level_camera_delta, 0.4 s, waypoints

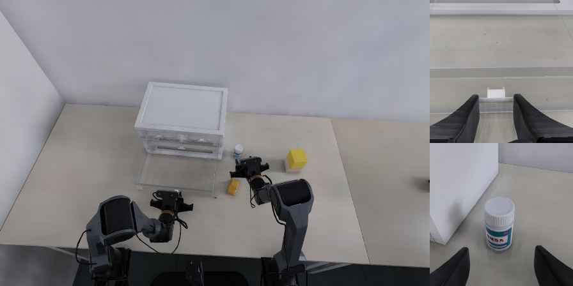R 150 949 511, -22 43 88, 97 -1 25, 56. L -135 977 366, 8 56 82, 99 1 -10, 29. Camera 1016, 2 84 53, 100 -3 0

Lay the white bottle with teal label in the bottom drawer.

R499492507508500504499 L500500500500500500489
